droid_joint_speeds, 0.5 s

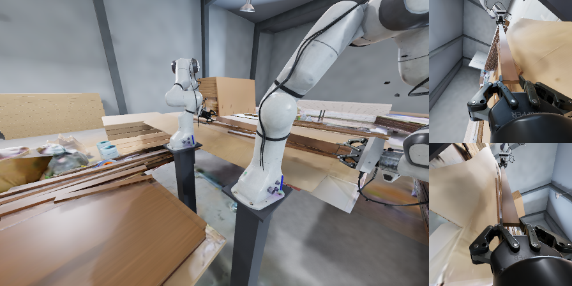R joints -57 28 1 -129 57 88 -50, 380 -494 466, 42 89 -18, 40 0 92, 49. L joints 58 31 -9 -124 -56 91 43, 424 470 469, 34 -92 -18, -40 3 -92, 49. Camera -492 -571 737, 61 71 -36, 76 -65 1

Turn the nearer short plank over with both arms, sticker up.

[-0.06, 0.32, 0.12, 0.43, -0.23, -0.33, -0.50, 0.78, 0.03, 0.25, -0.11, 0.29, 0.20, -0.27, 0.52, 0.77]
